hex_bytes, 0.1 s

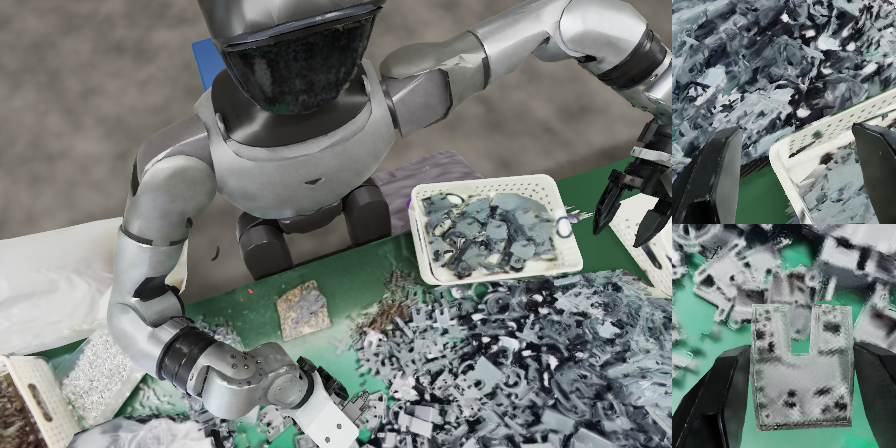R -4 615 -115, 42 83 -37, -67 1 -74, 44. L 382 492 124, -27 58 -77, -95 -2 32, 49. Camera 668, 0 96 27, 100 0 0

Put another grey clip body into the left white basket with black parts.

8117597C6862808764FFF80080080080080080064D
